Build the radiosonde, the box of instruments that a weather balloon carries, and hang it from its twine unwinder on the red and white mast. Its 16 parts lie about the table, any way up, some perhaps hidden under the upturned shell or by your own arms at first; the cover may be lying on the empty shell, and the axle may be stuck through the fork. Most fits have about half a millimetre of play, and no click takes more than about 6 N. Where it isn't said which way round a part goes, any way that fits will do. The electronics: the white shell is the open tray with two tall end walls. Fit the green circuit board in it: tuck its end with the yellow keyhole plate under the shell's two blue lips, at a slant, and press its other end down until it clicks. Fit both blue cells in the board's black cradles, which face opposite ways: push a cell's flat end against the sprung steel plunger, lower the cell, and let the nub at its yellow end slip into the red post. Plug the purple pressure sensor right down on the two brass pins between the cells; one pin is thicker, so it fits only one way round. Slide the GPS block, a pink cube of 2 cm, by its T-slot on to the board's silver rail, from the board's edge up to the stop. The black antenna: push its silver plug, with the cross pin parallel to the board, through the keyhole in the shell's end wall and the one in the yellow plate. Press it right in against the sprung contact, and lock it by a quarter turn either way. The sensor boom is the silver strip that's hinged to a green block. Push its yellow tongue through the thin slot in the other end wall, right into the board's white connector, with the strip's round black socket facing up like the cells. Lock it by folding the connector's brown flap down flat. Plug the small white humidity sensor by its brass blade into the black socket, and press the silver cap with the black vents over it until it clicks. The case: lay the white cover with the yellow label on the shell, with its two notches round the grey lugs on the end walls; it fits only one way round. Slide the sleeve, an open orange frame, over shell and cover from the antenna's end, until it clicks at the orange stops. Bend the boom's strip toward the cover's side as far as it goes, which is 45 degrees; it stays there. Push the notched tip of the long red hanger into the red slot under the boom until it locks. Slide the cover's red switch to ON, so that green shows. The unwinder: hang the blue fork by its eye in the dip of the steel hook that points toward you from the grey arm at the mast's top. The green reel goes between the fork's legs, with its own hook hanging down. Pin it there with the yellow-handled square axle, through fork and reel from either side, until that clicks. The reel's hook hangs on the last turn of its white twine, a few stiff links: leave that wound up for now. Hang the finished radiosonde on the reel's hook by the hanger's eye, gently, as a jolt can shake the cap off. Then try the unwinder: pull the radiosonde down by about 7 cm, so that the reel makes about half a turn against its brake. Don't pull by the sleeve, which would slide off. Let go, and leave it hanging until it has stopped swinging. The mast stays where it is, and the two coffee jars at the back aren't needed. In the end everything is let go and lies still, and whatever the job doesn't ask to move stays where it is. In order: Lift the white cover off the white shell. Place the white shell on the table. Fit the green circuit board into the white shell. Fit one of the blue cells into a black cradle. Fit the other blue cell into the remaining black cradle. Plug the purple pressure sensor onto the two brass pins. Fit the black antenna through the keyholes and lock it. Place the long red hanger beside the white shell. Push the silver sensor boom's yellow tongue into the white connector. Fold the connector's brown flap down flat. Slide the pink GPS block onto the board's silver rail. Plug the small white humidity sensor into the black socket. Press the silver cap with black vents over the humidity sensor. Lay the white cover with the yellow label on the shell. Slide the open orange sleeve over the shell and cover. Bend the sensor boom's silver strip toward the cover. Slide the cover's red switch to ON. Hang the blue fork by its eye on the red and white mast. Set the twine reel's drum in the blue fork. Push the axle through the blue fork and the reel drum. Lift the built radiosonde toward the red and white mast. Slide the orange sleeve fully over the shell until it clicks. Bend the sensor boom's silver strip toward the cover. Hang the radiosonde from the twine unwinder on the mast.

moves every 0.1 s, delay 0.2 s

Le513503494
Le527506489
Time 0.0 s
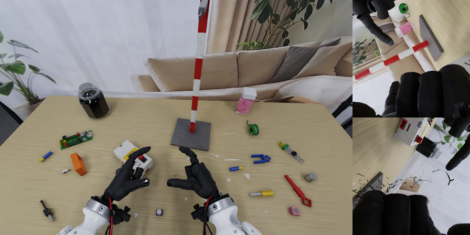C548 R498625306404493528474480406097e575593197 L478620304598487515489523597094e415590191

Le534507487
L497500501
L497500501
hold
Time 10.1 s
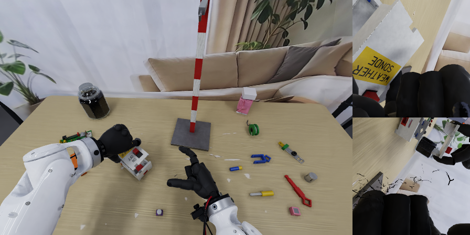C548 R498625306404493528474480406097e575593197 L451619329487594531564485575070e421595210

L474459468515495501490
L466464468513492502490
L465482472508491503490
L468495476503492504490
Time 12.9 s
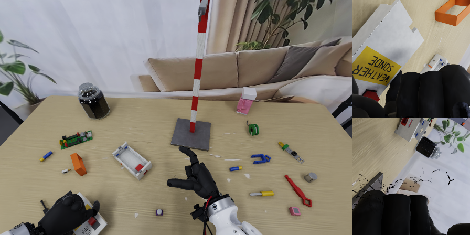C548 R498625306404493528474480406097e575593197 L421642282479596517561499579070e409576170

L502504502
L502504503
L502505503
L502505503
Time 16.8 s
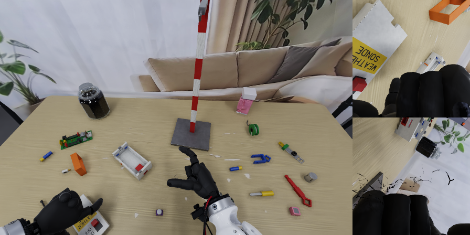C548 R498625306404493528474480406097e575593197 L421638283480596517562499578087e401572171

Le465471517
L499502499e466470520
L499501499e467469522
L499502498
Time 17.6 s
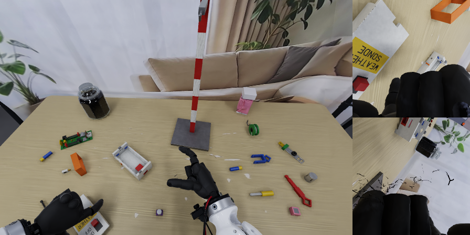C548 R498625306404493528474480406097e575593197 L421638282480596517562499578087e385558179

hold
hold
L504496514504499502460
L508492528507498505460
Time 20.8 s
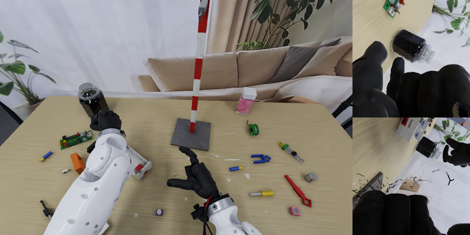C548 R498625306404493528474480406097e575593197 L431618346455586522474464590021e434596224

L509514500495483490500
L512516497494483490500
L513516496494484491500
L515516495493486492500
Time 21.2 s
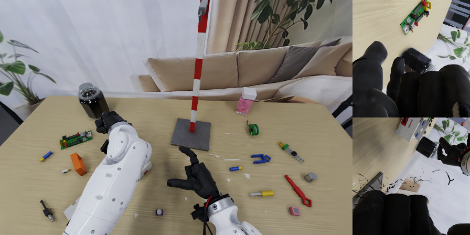C548 R498625306404493528474480406097e575593197 L435625345463593505449475582021e446594233

L514513494494488493500
L512510496495490494500
L509508496496492495500
L507505497497494496500
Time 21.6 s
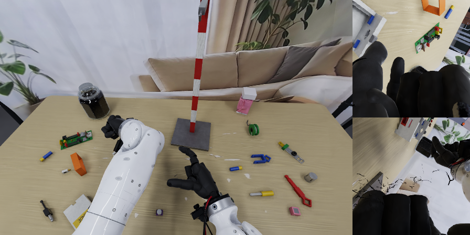C548 R498625306404493528474480406097e575593197 L440631342474596490432489572021e455590240

L506504497497495497500e499495510
L505503498498496498500e496496510
L504502500498497499500
L505503499498496498500
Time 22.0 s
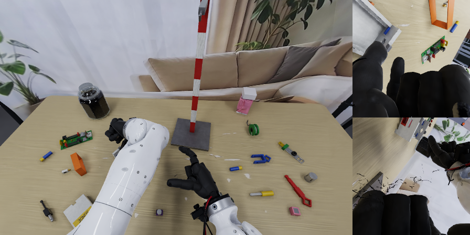C548 R498625306404493528474480406097e575593197 L444634340480597483425496566021e457588244

L506503498498496498500
L504502499499497498500
hold
hold
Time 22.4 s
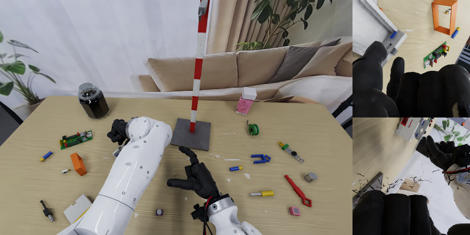C548 R498625306404493528474480406097e575593197 L445636339483596480422499563021e458586246

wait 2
L491507497
L483513495
L485511495
L487509496
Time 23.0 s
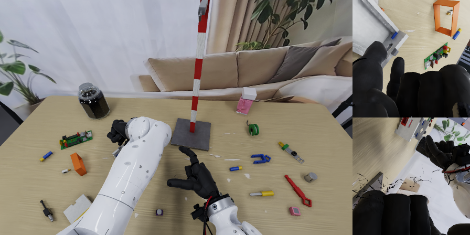C548 R498625306404493528474480406097e575593197 L444637339484597480422500562021e457587246

L488509497
L486510495
L490507496
L493507498e491503498
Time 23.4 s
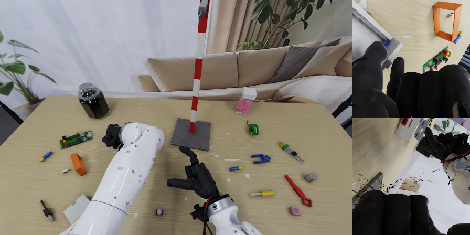C548 R498625306404493528474480406097e575593197 L439641338484597480422500562021e455588244

L495508498e492502499
L495507498
L497505499
L499507500500501500490
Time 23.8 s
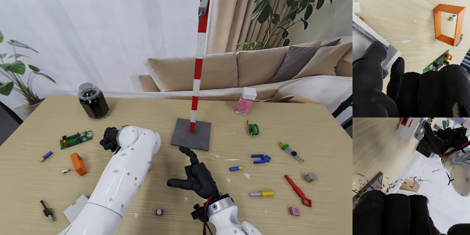C548 R498625306404493528474480406097e575593197 L437644337484597480422500562021e452589244

L500508501500501500490
L500506501
L500502501500500500491
L500500501500500500491
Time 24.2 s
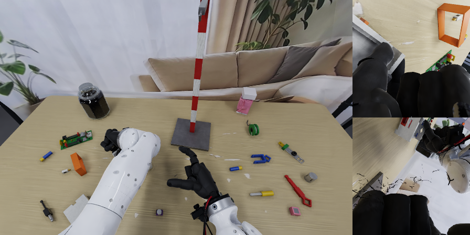C548 R498625306404493528474480406097e575593197 L436646337484597480422500563011e452589244

hold
hold
hold
hold
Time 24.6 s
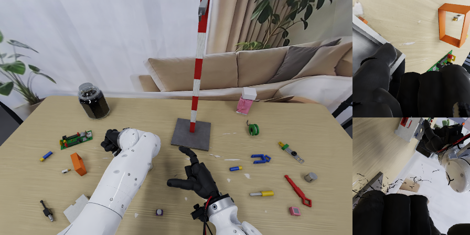C548 R498625306404493528474480406097e575593196 L436647337484597480422500563006e452589244

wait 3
R510496499501499497500 L500485500
R520492498502498493500 L500470500
R526490498502497491500 L507469499501507500499
R525489497502497491500 L514477495501515500499
R524489497503497492500 L519491490500519500499
R523490497503497492500 L520498490500520501499
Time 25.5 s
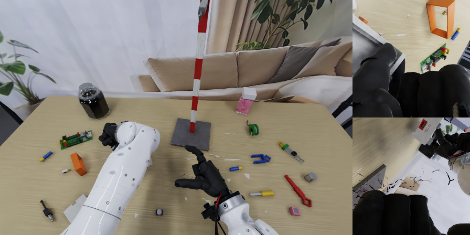C548 R505622305403501525475484404097e582590196 L439637337483597481426501568006e451591241

R522491497502497491500 L521502489500520501499
R522491497502497491500 L521502489500520500499
R521491497503497491500 L520502489500520500499
R521492497503497491500 L520501490500520501499
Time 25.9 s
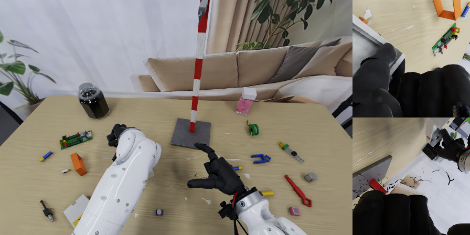C548 R515618304403512521478490403097e591584195 L447635334479597487448500586006e448595231

R520492497502497491500 L521501490500521501499
R520492498502497491500 L521501490500521500499
R519492498502497492500 L520502489500520500499
R518493497503497492500 L520502489500520501499
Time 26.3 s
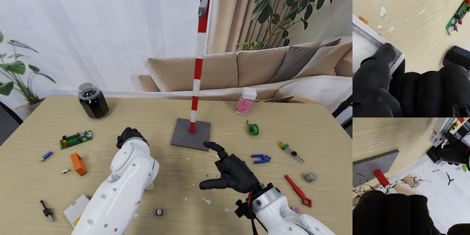C548 R523615303404524517481496402097e599578194 L456636330476597494475500597006e442597223

R517493496503497491500 L521502489500520501499
R517494497502497491500 L521501490500520500499
R517494497502497491500 L520501490500521500499
R517494497502497491500 L520501490500521501499
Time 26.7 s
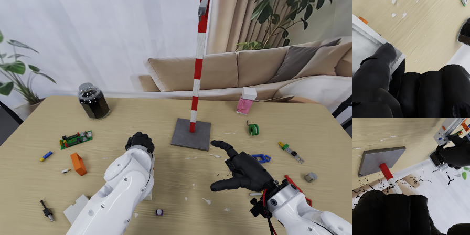C548 R530612302407534514485502401097e605571194 L464636327475597501504500600006e434598218

R516494497502497491500 L520502490500520501499
R515494497502497491500 L521502490500520501499
R514495497502497491500 L520502490500520501499
R514496497503497492500 L520500491500520501499
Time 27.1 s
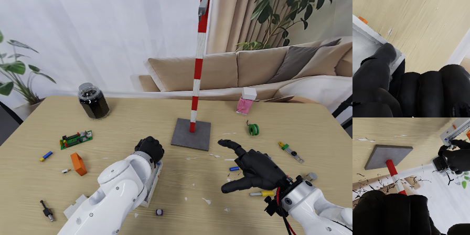C548 R537610301412545512490506401097e611564195 L473636323476597509533499595006e427597217

R513496497503497492500 L520500491500520501499
R513496497502497491500 L520500491500521500499
R512495497502497491500 L520501491500521500499
R512496497502497491500 L519501492500520501499
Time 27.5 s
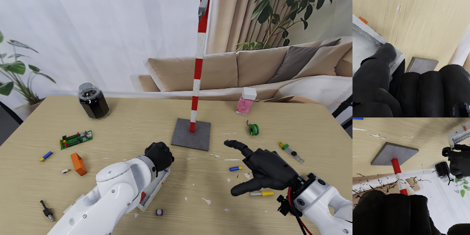C548 R542608300417555510495511401097e615556195 L482637320480597515558499581006e420595219

R511497497502497491500 L520502492500520501499
R510496497503497492500 L520502492500520501499
R509497497503497492500 L518502492500520502499
R509497497502497491500 L518502493500520501499
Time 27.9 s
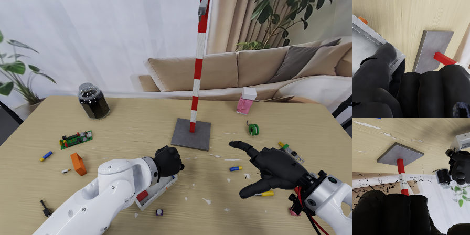C548 R547607299424565509501514401097e619549196 L491637316486597520579499561006e415592225

R509497497502497491500 L519502493501520501499
R508497497502497492500 L518502493501520502499
R507498497502497492500 L519502492500520502499
R507498497502497492500 L518502493500520501499
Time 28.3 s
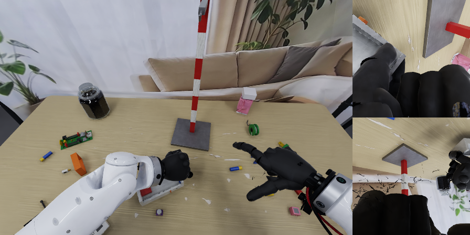C548 R550606298432572508506517402097e620544196 L498637313491597524592499539006e413589232

R507499497502497492500 L519502493500520501499
R506499497502498491500 L519503493500520501499
R505499497502498491500 L520502493501520501499
R504498497503497492500 L519503494501520501499
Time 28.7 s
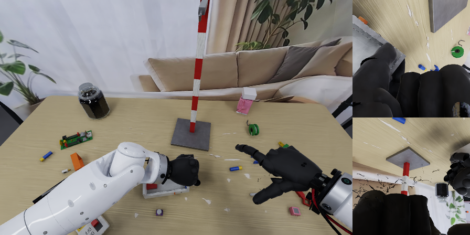C548 R554605297442581508513519403097e620543194 L508637309499597525600499507006e414584243

R503499498502498496500 L511502497500512501499
R502500499501499497500 L505508499500506501499
R501501499501499496500 L504514498500505501499
R501500498501499496500 L505515497500505501499
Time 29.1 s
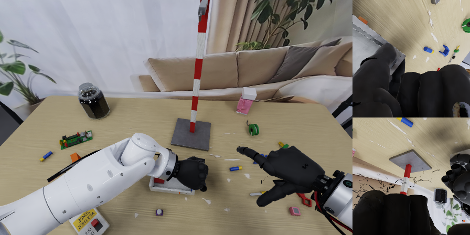C548 R555605296449586509518520404097e620542192 L514638307505597525599499485006e417580252

R501500498500499497500 L504512498501504501499
R501500499500499498500 L502508499
R500501499501499497500 L500507499
R500501499501499496500 L500508500
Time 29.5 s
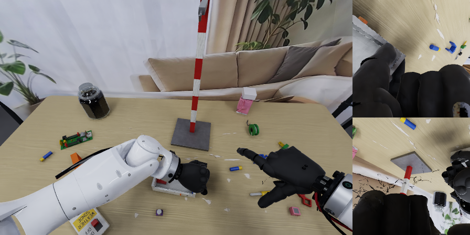C548 R556605296453588509520520404097e620542192 L516643306506597526598500479006e420579254

R500501498500498496500 L500509499
R500501498501498496500 L500509498
R500500499501499497500 L499508498
L499505498
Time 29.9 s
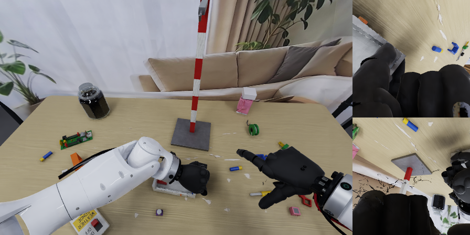C548 R556605295458590509523521405097e620541192 L516645307506596526598500479006e421580254

L500503498
L500502498
L500502498
L500502498
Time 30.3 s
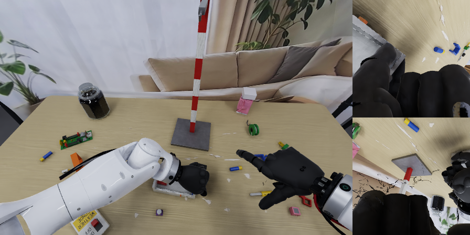C548 R556605295459591509524521405097e620541192 L516646307505596526598500479006e422580254

L500502498
L500501499
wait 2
L500499501500501500519
L500497501499500500519
L499487501500500500510
L499478499
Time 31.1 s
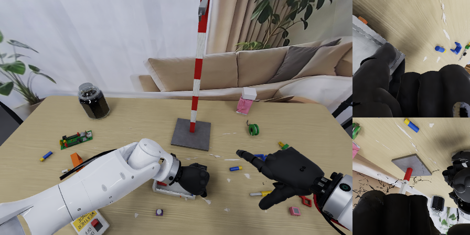C548 R556605295459591509524521405097e620541192 L516647306505597525598500478011e421580254

L489471506500495499540
L480469512499490498540
L472478517499486498535
L470485519499485498518
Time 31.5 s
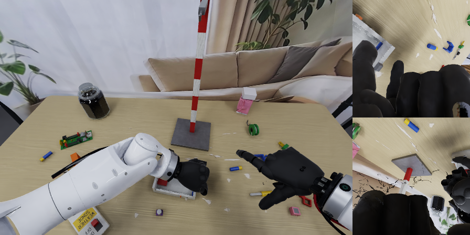C548 R556605295459591509524521405097e620541192 L514638307505597525598499483045e418579253

L473491516499487499508
L473492516499487499500
L471492516498486498500
L474494515499488498500
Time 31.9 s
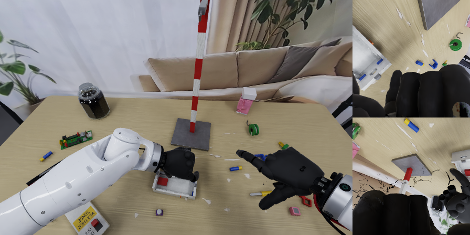C548 R556605295459591509524521405097e620541192 L503632314502597525600497502070e411580248

L474494515499487498500
L471493516498485498500
L474494513499487499500e488497491
L473494513499487499500e488497492
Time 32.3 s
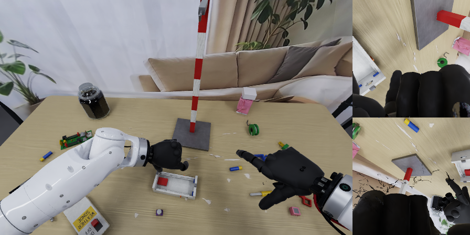C548 R556605295459591509524521405097e620541192 L494630320501597523598495518070e407580243

L470494515499486499500
L474495513499488499500
L474496512499488498500
L470496514499485498500
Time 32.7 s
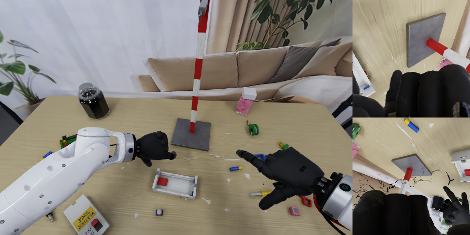C548 R556605295459591509524521405097e620541192 L482627326497598521592494539070e403580239

L474497512499487499500
L475496512499487498500
L470496514499485498500
L474497511499488499500
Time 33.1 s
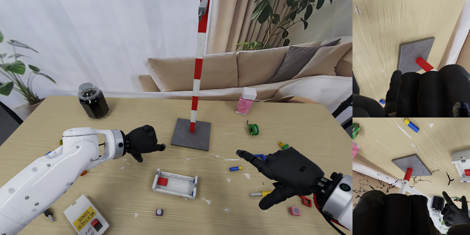C548 R556605295459591509524521405097e620541192 L472626331496598519583493556070e401581235

L474498510499488498500
L470498513499485498500
L475499510499488499500
L475499510499488498500
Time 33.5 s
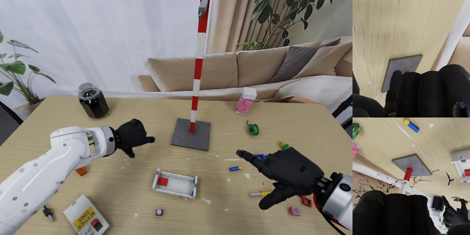C548 R556605295459591509524521405097e620541192 L461625336495598517571492570070e401582232

L470499511499484498500
L475500509499487499500
L476501508499488498500
L470501511499485497500
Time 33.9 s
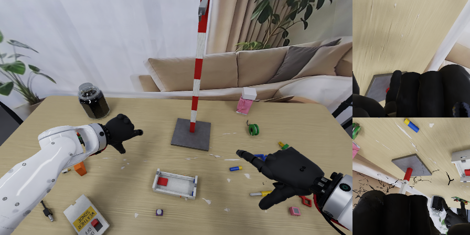C548 R556605295459591509524521405097e620541192 L451625340494599515557491582070e401583230

L475501508499488498500
L476502508498488498500
L470503510498484498500
L475501508499488499500
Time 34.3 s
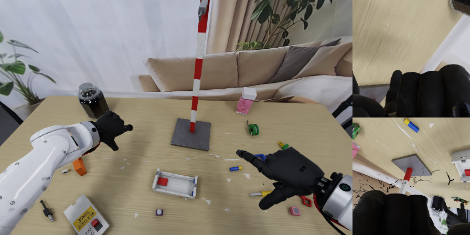C548 R556605295459591509524521405097e620541192 L440625344494599512540491591070e402584229

L476502507499488498500
L470504508499484498500
L476503506499488498500
L476504506499488498500
